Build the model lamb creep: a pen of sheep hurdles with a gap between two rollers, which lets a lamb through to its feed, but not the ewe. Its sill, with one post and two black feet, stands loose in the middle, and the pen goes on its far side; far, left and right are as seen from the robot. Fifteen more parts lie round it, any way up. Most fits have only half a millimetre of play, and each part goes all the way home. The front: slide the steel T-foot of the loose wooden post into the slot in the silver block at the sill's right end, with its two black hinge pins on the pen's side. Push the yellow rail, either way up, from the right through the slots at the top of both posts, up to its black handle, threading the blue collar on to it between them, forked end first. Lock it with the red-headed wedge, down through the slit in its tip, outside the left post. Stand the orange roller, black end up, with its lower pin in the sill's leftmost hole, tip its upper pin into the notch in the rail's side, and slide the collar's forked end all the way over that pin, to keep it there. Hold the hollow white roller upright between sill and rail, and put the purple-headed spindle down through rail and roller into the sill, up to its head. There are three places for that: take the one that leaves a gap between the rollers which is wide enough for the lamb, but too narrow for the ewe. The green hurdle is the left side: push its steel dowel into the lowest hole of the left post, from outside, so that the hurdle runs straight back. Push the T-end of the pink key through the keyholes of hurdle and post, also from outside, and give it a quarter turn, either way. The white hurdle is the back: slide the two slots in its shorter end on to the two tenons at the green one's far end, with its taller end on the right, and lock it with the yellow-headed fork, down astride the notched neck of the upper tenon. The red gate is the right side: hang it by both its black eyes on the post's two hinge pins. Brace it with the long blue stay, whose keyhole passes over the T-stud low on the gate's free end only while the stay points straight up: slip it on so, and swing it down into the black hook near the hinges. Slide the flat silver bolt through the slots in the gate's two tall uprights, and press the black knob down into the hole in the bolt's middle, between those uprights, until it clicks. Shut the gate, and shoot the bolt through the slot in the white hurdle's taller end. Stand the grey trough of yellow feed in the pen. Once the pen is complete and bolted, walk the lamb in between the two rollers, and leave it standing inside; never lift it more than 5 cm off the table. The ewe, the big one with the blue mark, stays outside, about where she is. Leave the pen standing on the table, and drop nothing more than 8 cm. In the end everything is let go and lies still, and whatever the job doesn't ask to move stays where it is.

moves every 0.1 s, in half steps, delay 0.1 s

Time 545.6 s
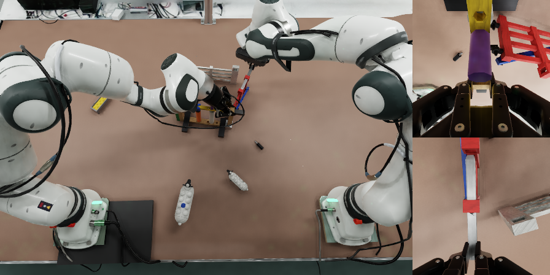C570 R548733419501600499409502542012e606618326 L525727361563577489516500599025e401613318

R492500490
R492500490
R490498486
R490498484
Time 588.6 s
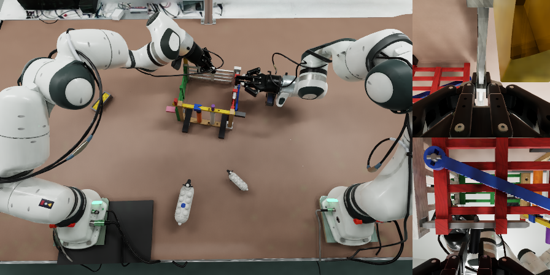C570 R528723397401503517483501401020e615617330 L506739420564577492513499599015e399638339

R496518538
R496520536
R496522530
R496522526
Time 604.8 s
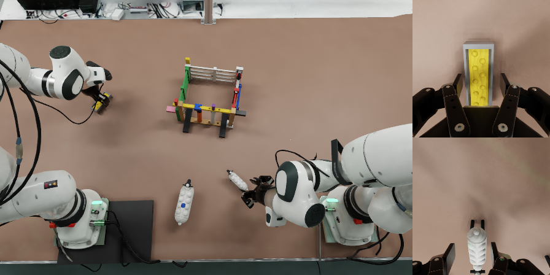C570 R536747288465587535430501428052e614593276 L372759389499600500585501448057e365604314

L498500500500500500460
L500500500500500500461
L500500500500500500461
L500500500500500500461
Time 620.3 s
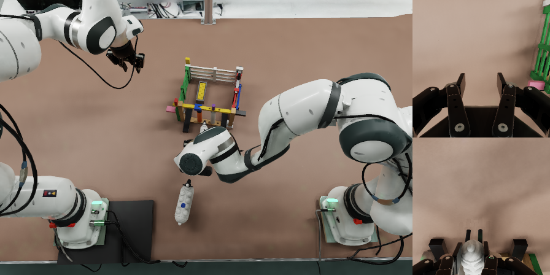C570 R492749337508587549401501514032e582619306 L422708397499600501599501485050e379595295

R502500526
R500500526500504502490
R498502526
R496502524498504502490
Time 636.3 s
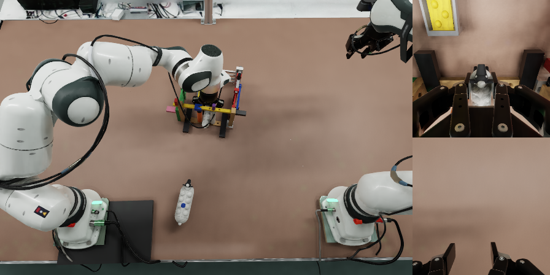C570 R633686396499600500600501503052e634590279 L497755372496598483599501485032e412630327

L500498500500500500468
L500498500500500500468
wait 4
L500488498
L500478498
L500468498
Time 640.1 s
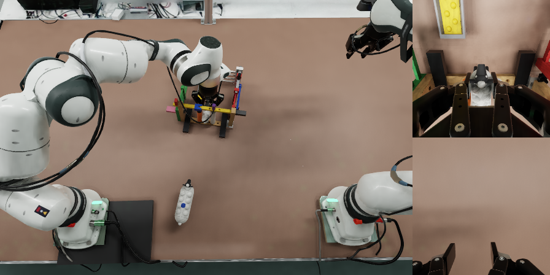C570 R633686396499600500600501503052e634590279 L497748376497599484599501486032e410627326

L512514538
L514514538
L514516540
L514516542
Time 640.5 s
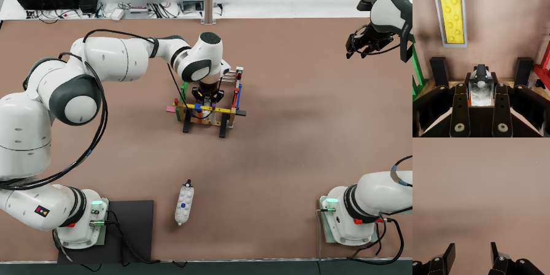C570 R633686396499600500600501503052e634590279 L497747380497599484599500486032e410629328

L516518544
L516520548
L518522550
L518524550
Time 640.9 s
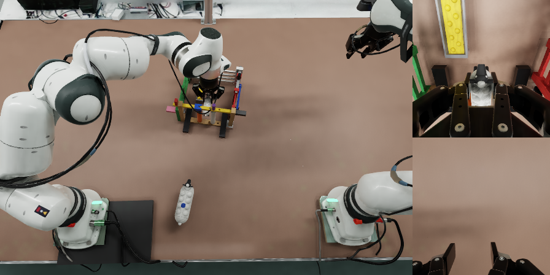C570 R633686396499600500600501503052e634590279 L498748384498599483599500486032e411633329

L518528548
L518532544
L516532540
L514534536
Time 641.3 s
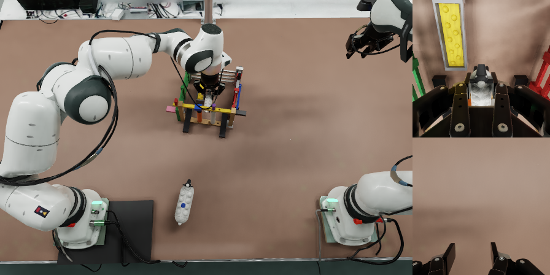C570 R633686396499600500600501503052e634590279 L499749389498598482599499486032e413638331

L510532530
L508532524
L506528520
L504526516
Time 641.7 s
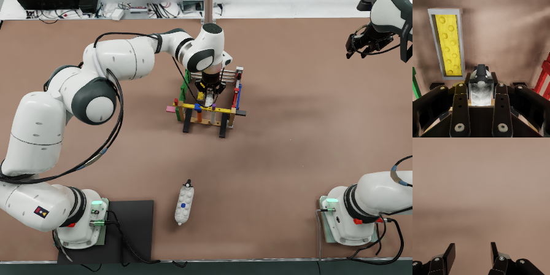C570 R633686396499600500600501503052e634590279 L500752392499598482599499486032e415642332

L502524514
L502522514
L502520514
L502518514
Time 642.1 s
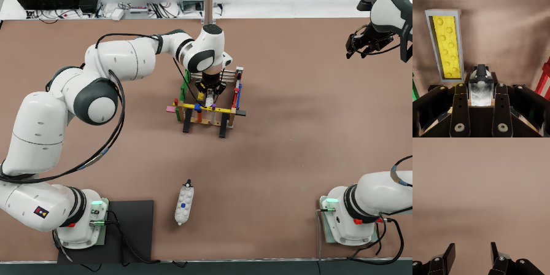C570 R633686396499600500600501503052e634590279 L501753392499598482599499486032e415643333

L502518514
L500518514502504504490
L502514514
L504508514
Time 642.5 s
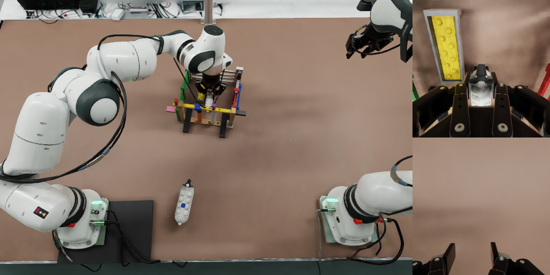C570 R633686396499600500600501503052e634590279 L500755392497598481599500485032e416644333

L504500514
L502500512
L498500508
L498500506
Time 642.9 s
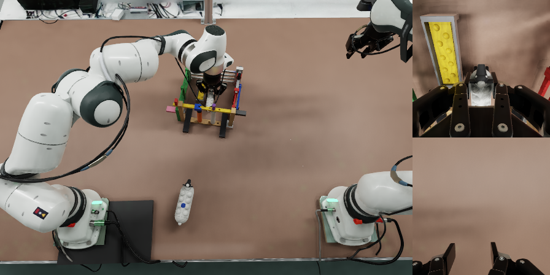C570 R633686396499600500600501503052e634590279 L501755393497598482599500485032e417646333

L496500502
hold
hold
hold
L498500500500500500516
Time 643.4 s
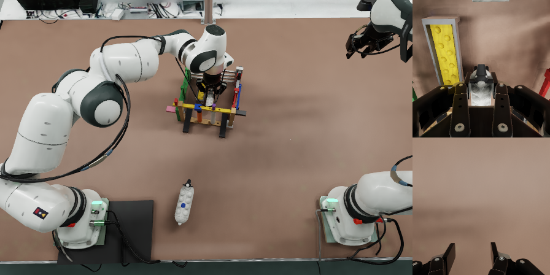C570 R633686396499600500600501503052e634590279 L501755394497598483599501485032e417646333

L498500500500500500516
L498500500500500500516
L498500498500498500508
hold
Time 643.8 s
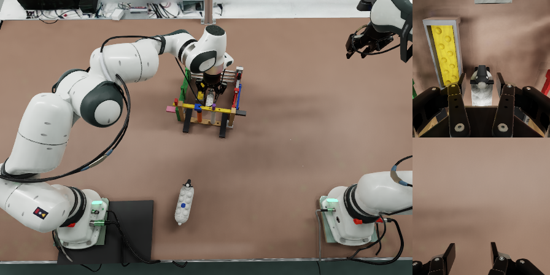C570 R633686396499600500600501503052e634590279 L501755394496598483599501484048e417646333

hold
hold
hold
hold
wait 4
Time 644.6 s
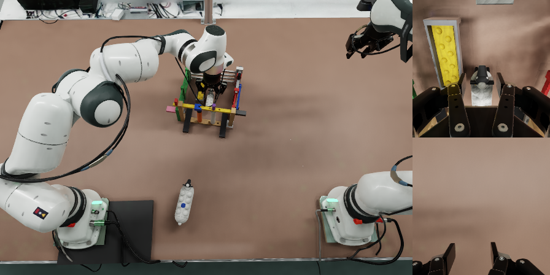C570 R633686396499600500600501503052e634590279 L501755394496598483599501485048e417646333

L500486496
L500476496
L500466496
L500456496
L500448494
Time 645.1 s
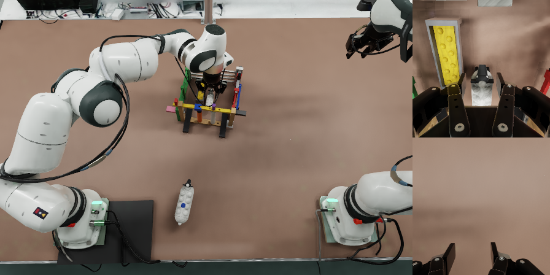C570 R633686396499600500600501503052e634590279 L501754395497599484599501485048e417645333

L498444492
L496436488
L496430488
L494410486
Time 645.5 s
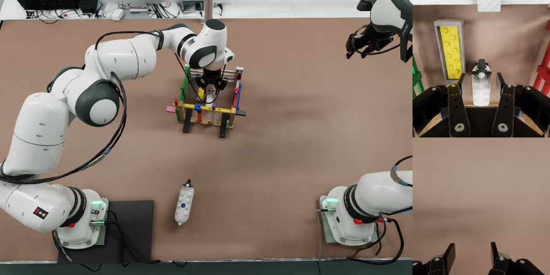C570 R633686396499600500600501503052e634590279 L501748395497599485599501485048e416642332

L494392486
L464366484
L434348481
L378362479
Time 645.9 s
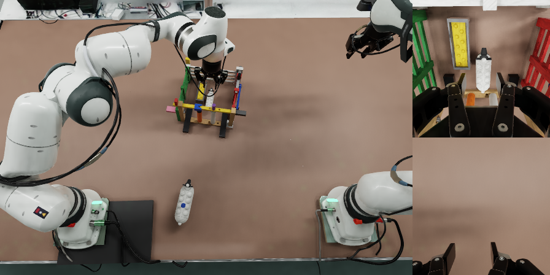C570 R633686396499600500600501503052e634590279 L499734396496599485599501486048e413635329

L330384474494502500500
L294410468494504500500
L282426464494504498500
L284434460496504498500
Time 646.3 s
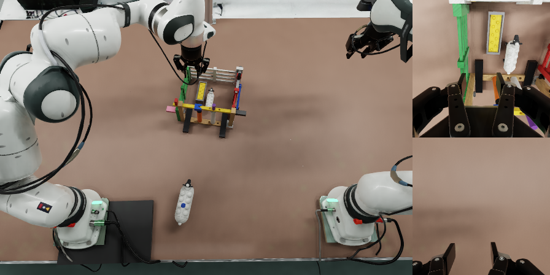C570 R633686396499600500600501503052e634590279 L477717396496599484599502487048e400618323

L290436460498504496500
L306440462498504496500
L320444466500504496500
L348454473500504496500
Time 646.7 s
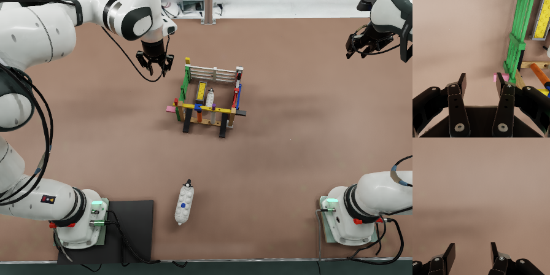C570 R633686396499600500600501503052e634590279 L444709393495598482599503487048e386603311

L376464477502504494500
L414476483502506494500
L440484487500506492500
L474486492500506492500
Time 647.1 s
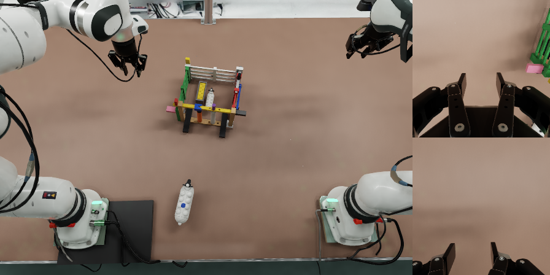C570 R633686396499600500600501503052e634590279 L422706391494598483599504487048e380597300

L496486496500504492500
L510484500500504492500
L516482502500504492500
L516480504500504492500
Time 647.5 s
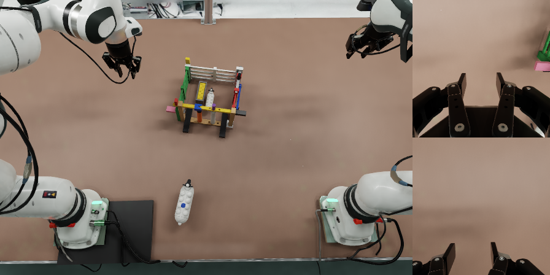C570 R633686396499600500600501503052e634590279 L418707390494598482599504486048e379596298

L516480504500504492500
L512480504502504494500
L508484506
L506490506
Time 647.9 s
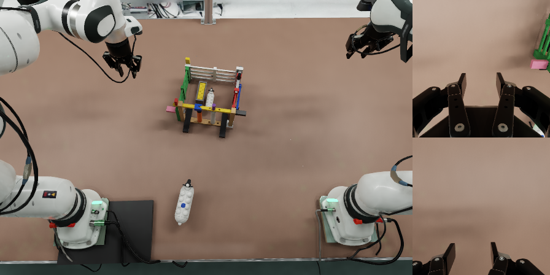C570 R633686396499600500600501503052e634590279 L420705389496598483599501485048e379595297

L504496504
L504502502
L502504502
L502504502
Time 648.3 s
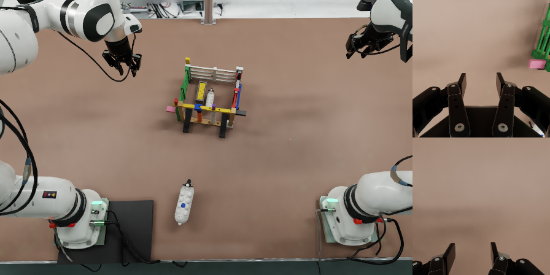C570 R633686396499600500600501503052e634590279 L420704390497599484599501484048e379595297

L502504502
L502504502
L502504502
L502504502
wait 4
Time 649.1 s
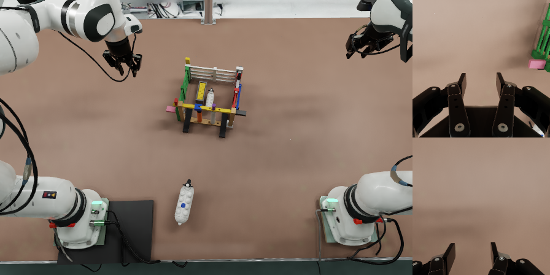C570 R633686396499600500600501503052e634590279 L420704390497599483599501484048e379595297

hold
hold
hold
hold
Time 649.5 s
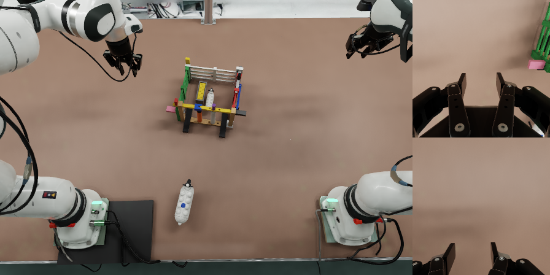C570 R633686396499600500600501503052e634590279 L420705390497599483599500484048e379595297

hold
hold
hold
hold
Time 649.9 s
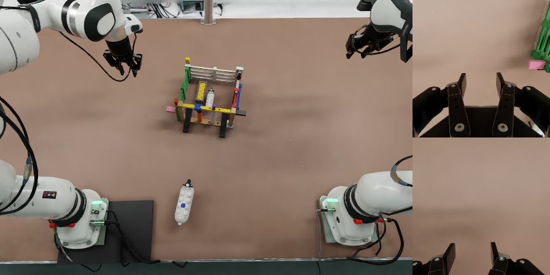C570 R633686396499600500600501503052e634590279 L420704390497599483599500484048e379595297

hold
hold
hold
hold
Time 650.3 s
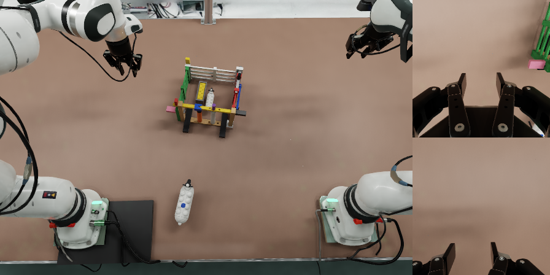C570 R633686396499600500600501503052e634590279 L420705390497598483599500484048e379595297

hold
hold
hold
hold
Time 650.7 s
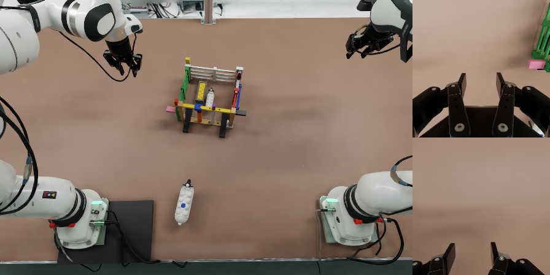C570 R633686396499600500600501503052e634590279 L420705390497598483599500484048e379595297

done
